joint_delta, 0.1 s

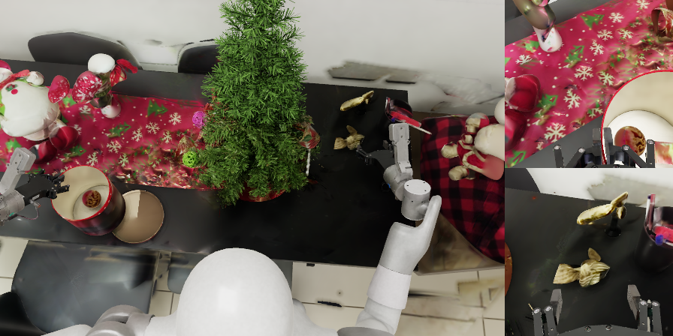R joints 14 18 14 -95 -10 53 44, 572 -318 160, 79 23 -57, 28 -96 0, 71. L joints 62 72 -53 -86 -53 17 -49, 378 530 191, 68 -34 -65, -44 -90 0, 4. Camera 20 -4 1299, 37 2 -93, 10 -100 2

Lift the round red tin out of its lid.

L497509504528496492493496
